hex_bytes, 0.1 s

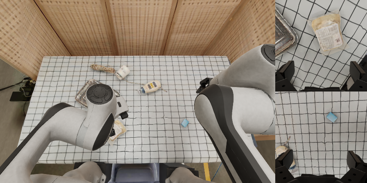R 262 528 172, -1 100 5, -5 5 -100, 85. L -137 661 112, -13 99 -7, 44 -1 -90, 85. Camera 847, 1 92 39, 100 -1 0

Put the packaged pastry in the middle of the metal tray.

8008008008008008000018118168487FA7E87D3004
